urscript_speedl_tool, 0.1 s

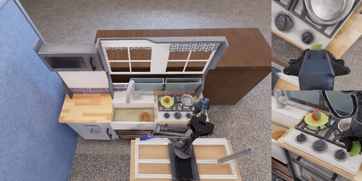R 384 986 441, -1 100 -1, 85 1 53, 31. Camera 1057, -3 84 54, 100 3 0

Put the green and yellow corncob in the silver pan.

speedl(in_tool([0.135, 0.047, -0.059, 0.15, -0.05, -0.01]), a=5)
rq_move(255)
